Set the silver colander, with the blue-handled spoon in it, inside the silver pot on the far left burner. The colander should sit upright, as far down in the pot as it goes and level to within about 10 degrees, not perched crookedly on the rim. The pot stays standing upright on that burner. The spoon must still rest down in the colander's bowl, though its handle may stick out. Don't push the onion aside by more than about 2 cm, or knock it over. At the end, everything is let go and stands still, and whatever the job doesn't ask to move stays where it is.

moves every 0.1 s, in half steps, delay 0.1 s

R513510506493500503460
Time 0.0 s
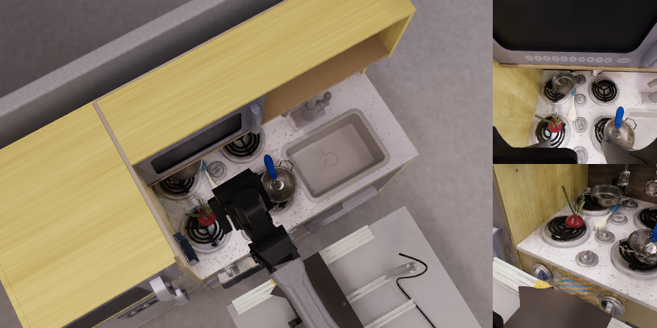C576 R497855323464569562585496553074

R529518512487502506460
R551536521476502513466
R567554526465500517487
R579578527450496523508
R583594526439490528500
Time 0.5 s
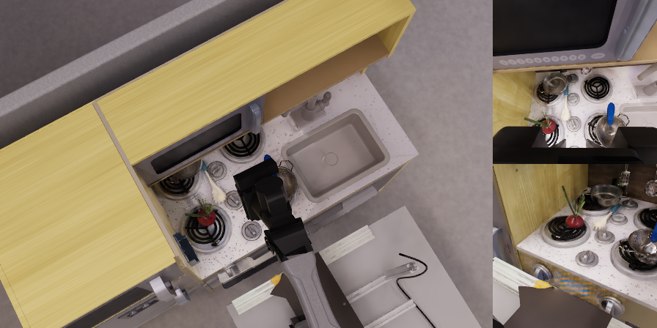C576 R507857328463571560588506547028

R586602520435488533500
R585602514434486537500
R578598507434486539500
R574594506436488541500
R562586503440490540500
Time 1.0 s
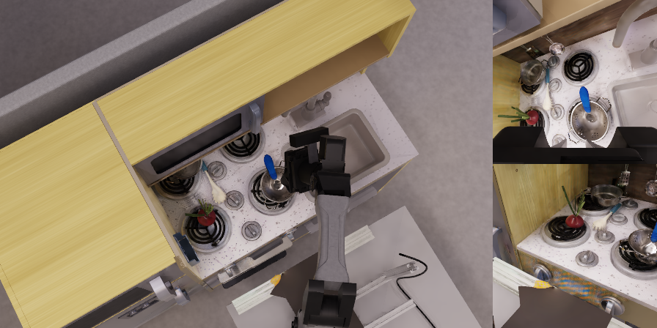C576 R530875340451580535586536536027

R553582495444492539500
R534572489449492533500
R520564485453494532500
R499554480460496527500
R487546476464498523500
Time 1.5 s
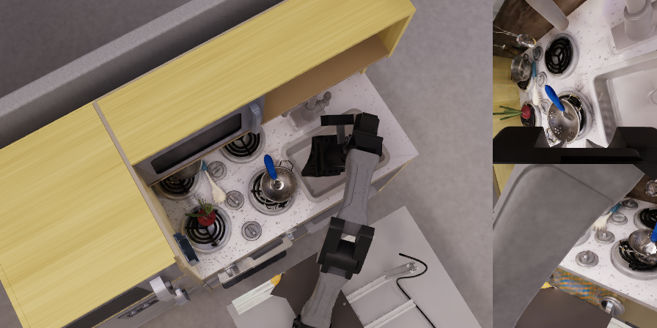C576 R541890346438578513578558525027

R484528473473498518500
R487518476480498513500
R489510478484498512500
R491510480486500510500
R490512482486500510500
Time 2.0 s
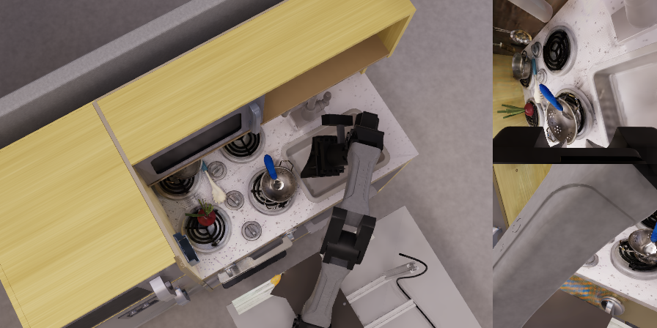C576 R540893345434575507575563521027

R492514483487500508500
R494516483489500507500
R498512488491500505500
R499506492
R499504494
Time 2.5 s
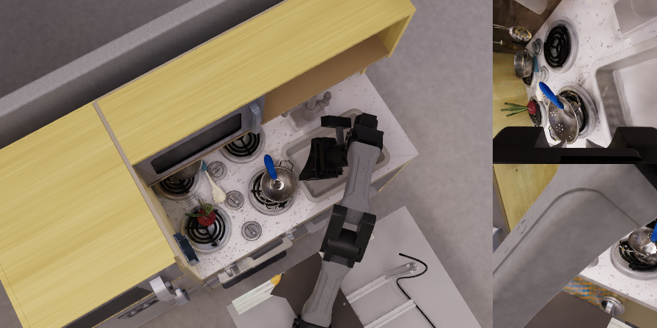C576 R539894343432573503572567518027

R501504496
R502502498
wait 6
R492512499
R486522498
R486520500
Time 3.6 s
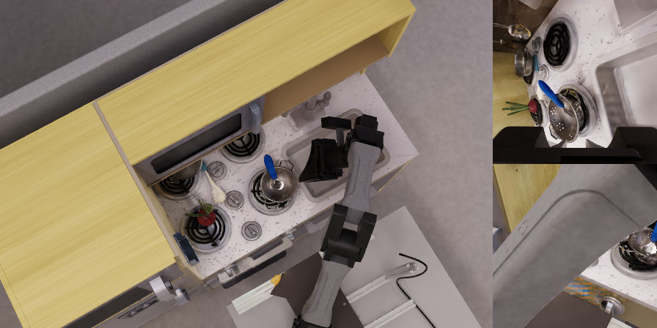C576 R539895341431572502572568516027

R486518510
R487512520509502495500
R485514522509502495500
R481512522507500495500
R483506522509500495500
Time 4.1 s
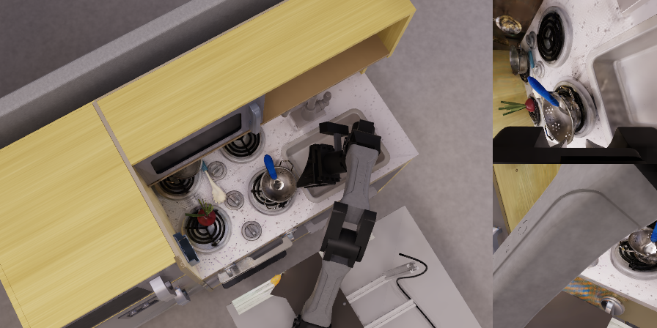C576 R538899339431572500571569514027

R481506520507500495500
R481510518507502495500
R483506518507502495500
R487502518507500495485
R491494521509500495485
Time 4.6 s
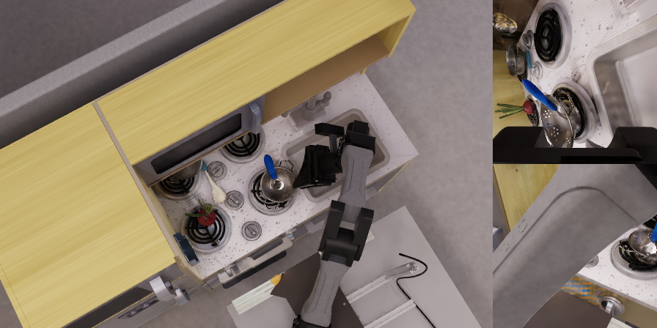C576 R536902339431572499571569513022

R493494521509500495495
R495494520509500495505
R495494520509500495500
R495494518509500495500
R498494514507500495500
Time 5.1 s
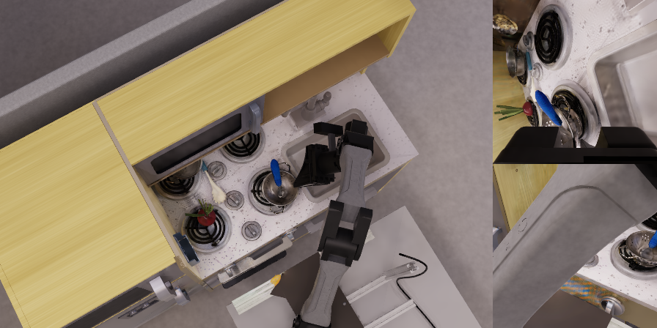C576 R535902340431572500572568514011

R503492510507500497500
R505492507
R505490505503500496489
R505490505503500496489
R504490503
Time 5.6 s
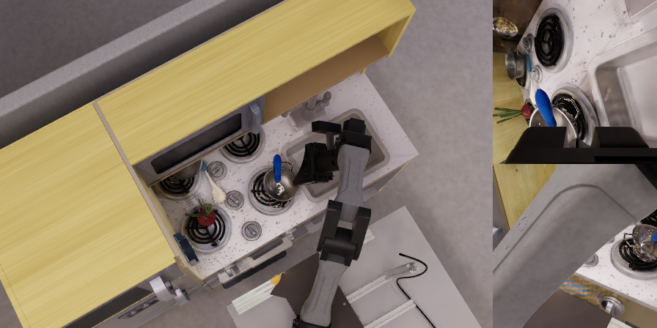C576 R534902341432573501572567515004

R502492500
R500492500
R500492500
R500492500
R500492500
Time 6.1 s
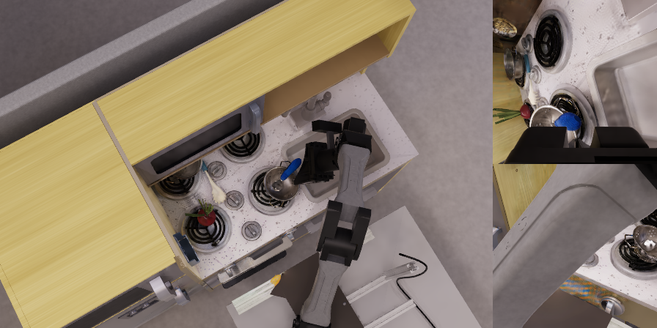C576 R535902342433574501573567515004

R500494500
hold
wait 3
R496492497
R494482497
R484470498
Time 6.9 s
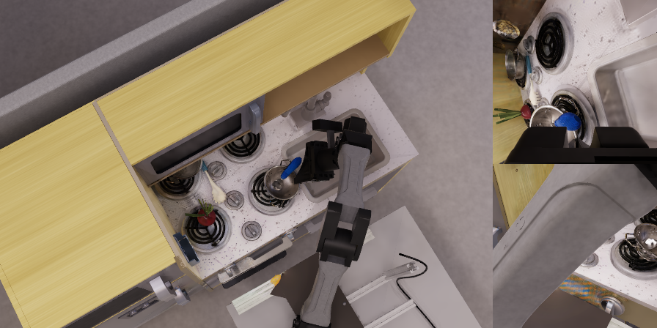C576 R535901342433574502573566516004

R472458496
R452456493498508502497
R437458491495518503497
R421468489493532503497
R414480496495544505497
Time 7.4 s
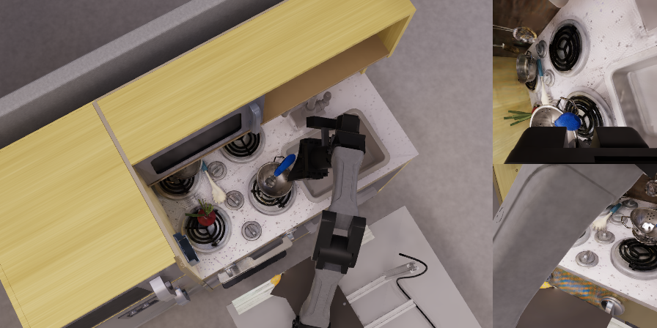C576 R528893342434575506575565514004

R436496507497536506497
R437502519499542504497
R434506527502548502497
R447510519500540500497
R434504521500542502497
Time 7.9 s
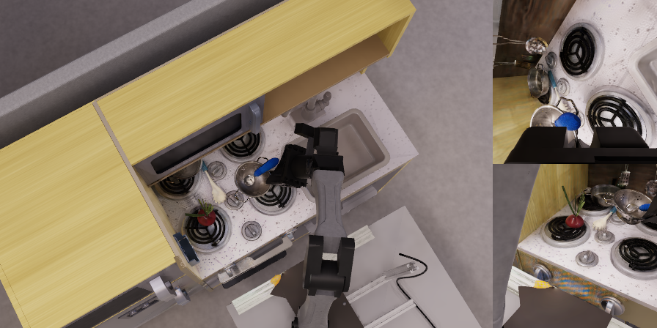C576 R514889339436574519575566495004

R431502531504546501497
R447510521502540500497
R436510521500544502497
R434510527502550502497
R450514523502542500497
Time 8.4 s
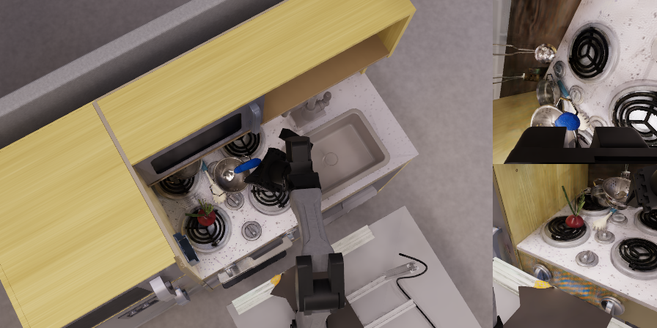C576 R501888341442574533572566479004

R440512522502544500497
R438510527502550500497
R454512524502544500497
R447514521502544502497
R452516524502546502497
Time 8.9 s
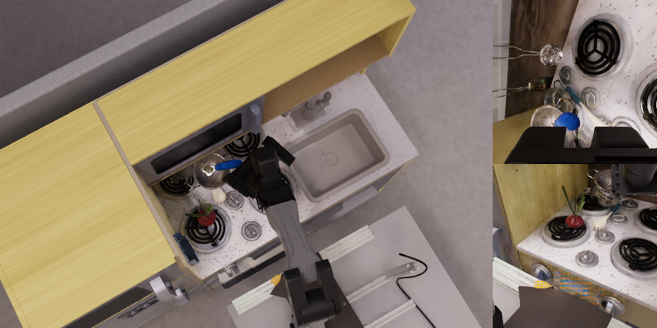C576 R487888342451575544566565463004

R467516522502540500497
R465516519502536500497
R471520518502534500497
R475522519502534498497
R475524517502524500497
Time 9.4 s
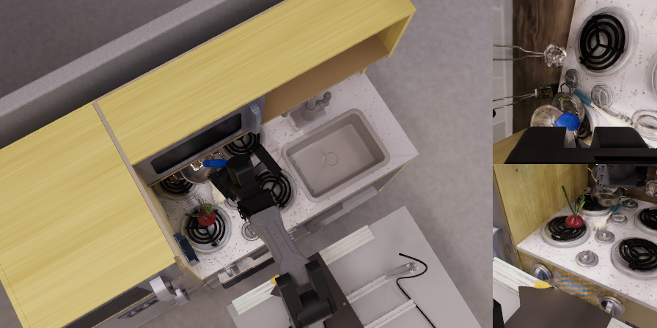C576 R478887344460574554558566452004

R479526517500516500497
R483528520500510498497
R483530520500508498497
R483530518
R481530518
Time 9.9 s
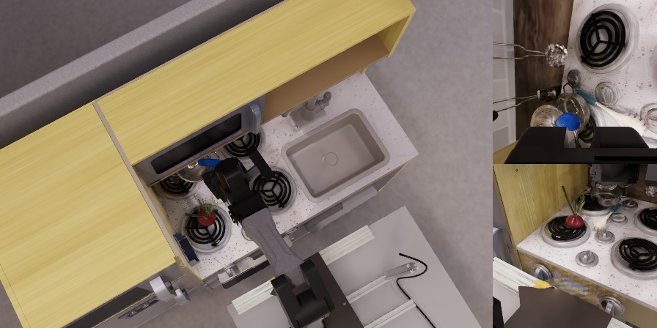C576 R475887344464574557554566448004

R479528519
R479528519
R481526518
R488526514
R492526515
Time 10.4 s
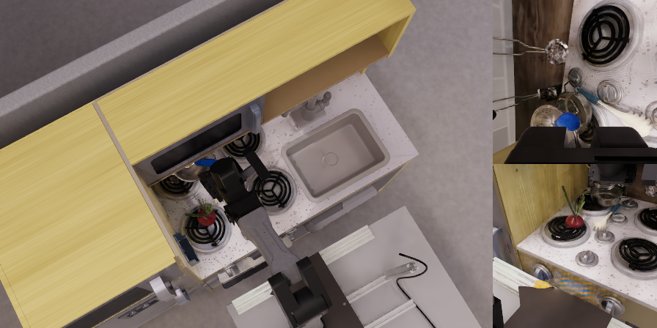C576 R473888345465574557554566447004

R492526515
R492526515
R492522511
R495512505
R497500504
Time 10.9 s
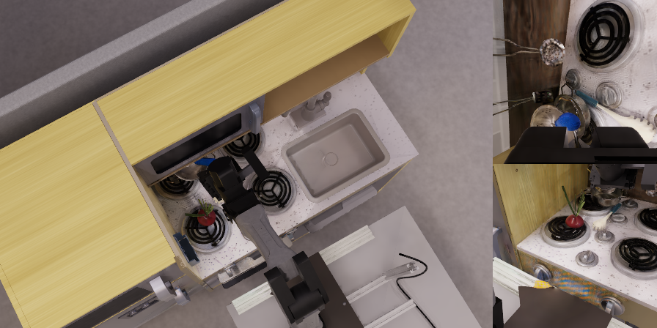C576 R472891346466575557554565446004

R497496504
hold
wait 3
R498508502500500498497
R493514505503500496497
R493522507503500494497
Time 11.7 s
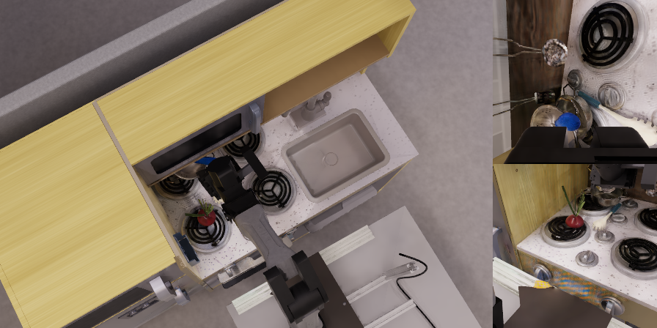C576 R471891347466574558554566447004

R493526509505500493497
R497526508505498493497
R501524506507496491497
R503516505507496493497
R506516499505492493497
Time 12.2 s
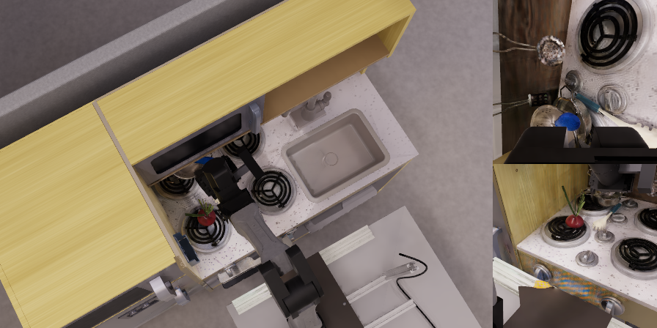C576 R470895349468574560555566448004

R509522491505488493497
R514524484503484490497
R518526476502482488497
R520528471498482488497
R521522469497482490497
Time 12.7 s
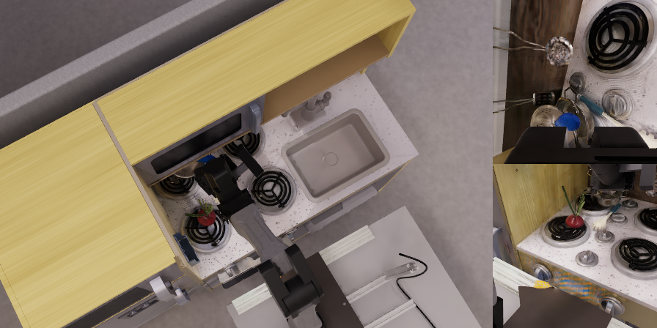C576 R470895349467571562559567454004

R518518472497486493497
R514512474497488495497
R511506477498490498497
R511504481498492500497
R511504481498492500497
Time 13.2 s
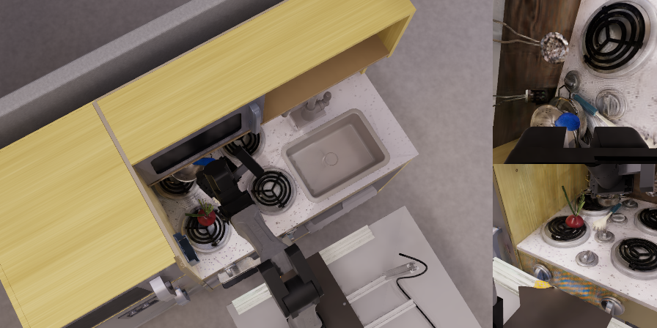C576 R471897348468573561563564456004

R511502481498492500497
R510500483498494500497
R507492491
R505492495
R502496498
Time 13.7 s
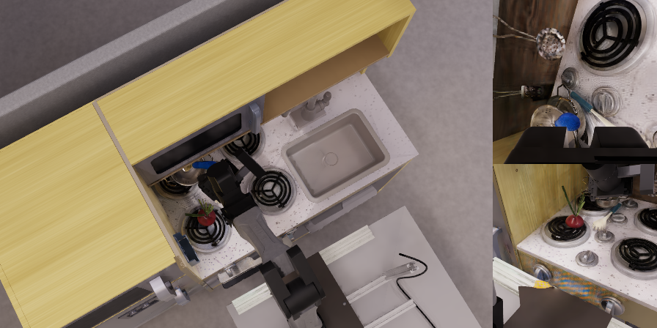C576 R472898346466573559565564458004

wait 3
R499502504
R497502508502504498497
R492506513504506499497
R489508519505506497497
R487510520507506497497
R488512525507508497497
R488516529506508499497
R486520526504506499497
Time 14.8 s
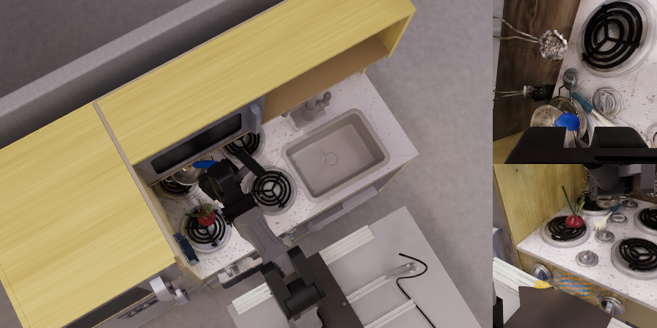C576 R472898346466573560565564459004

R486524526504506499497
R486520524504506499497
R486514524504506499497
R487510522504506499497
R489512523504506499497
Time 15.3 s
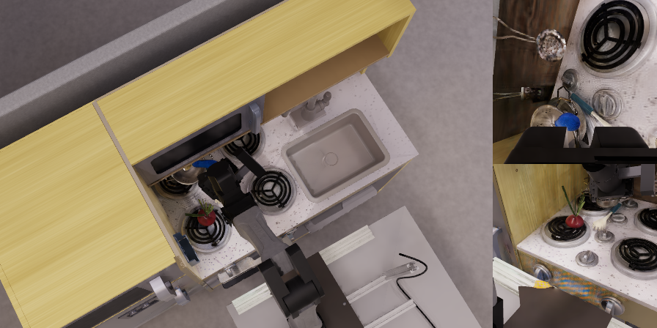C576 R472899347466573560565564459004

R487510522504506499497
R487510522504506499497
R490508517504504499497
R490502511
R495500505
R497502504
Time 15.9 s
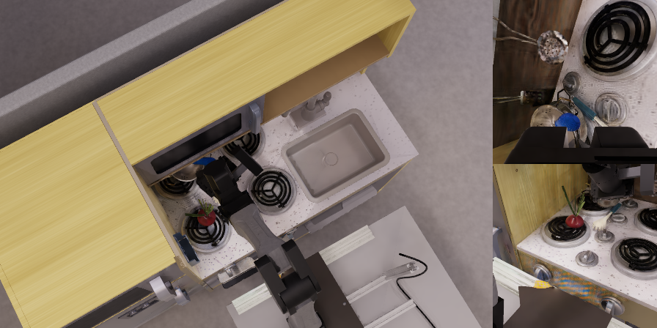C576 R470900349468572562564564459004

hold
hold
hold
R498500498498500500514
R498498500498500500508
R501492492498500500508
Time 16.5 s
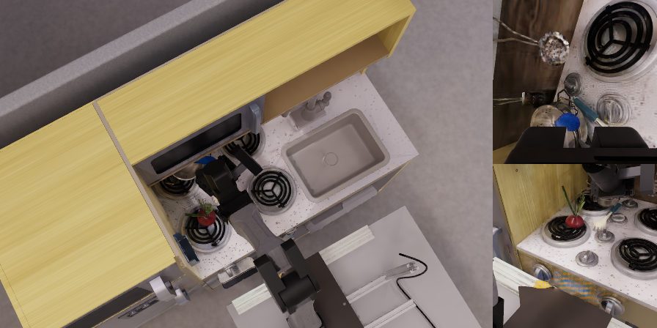C576 R470900350468571563564565459011

R509490481496500497495
R523480467
R534466458
R547460454494500497524
R557464458494500497524
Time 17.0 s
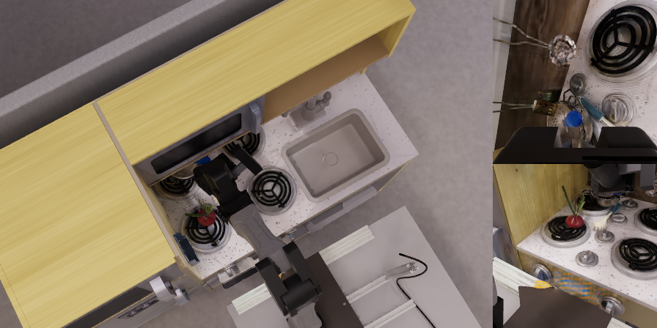C576 R470895350467569564563567460017

R550488461491498495514
R544512464487498492500
R535526465485496492500
R530526462485496492500
R527524463487496492500
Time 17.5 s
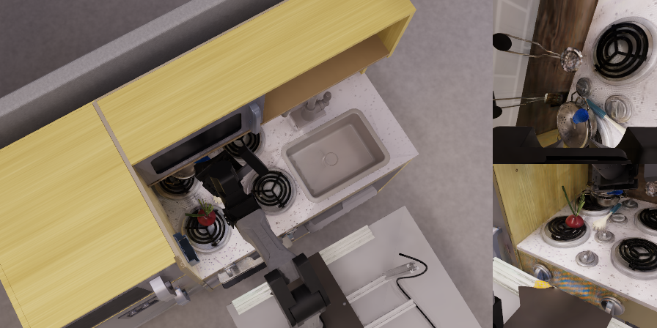C576 R473889349467567567561569461037

R527522465487496492500
R522516471489496492500
R513506480492496497500
R504498488
R499498494
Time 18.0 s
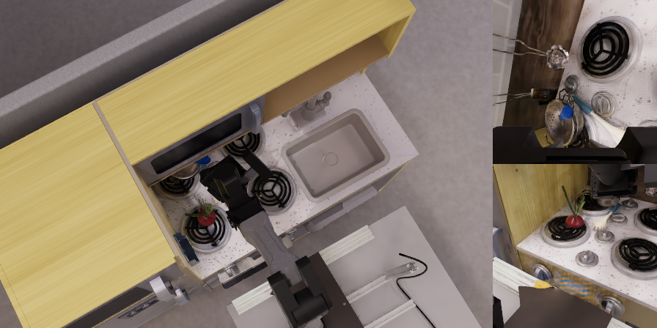C576 R476892345469572563564564458037

hold
hold
hold
hold
hold
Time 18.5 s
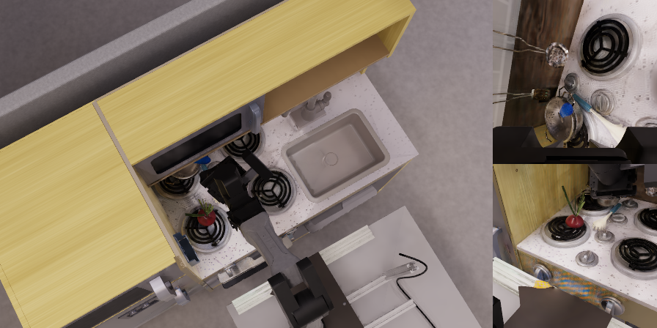C576 R476892344468572562564564458037

hold
hold
hold
hold
hold
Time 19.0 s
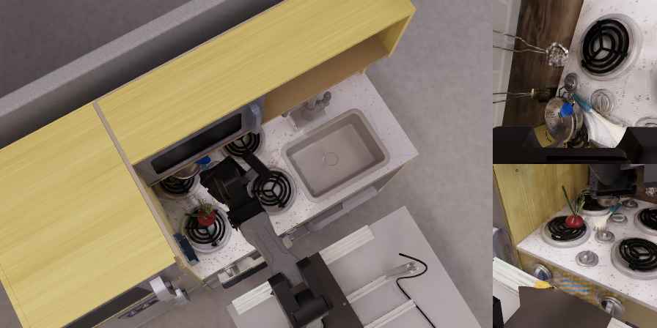C576 R476892344468572562564564458037

hold
hold
hold
hold
hold
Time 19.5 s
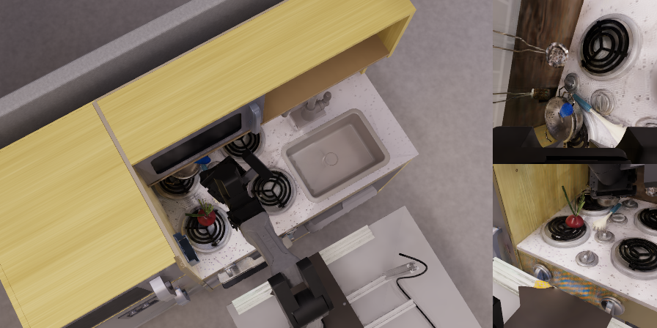C576 R476892344468572562564564458037

done
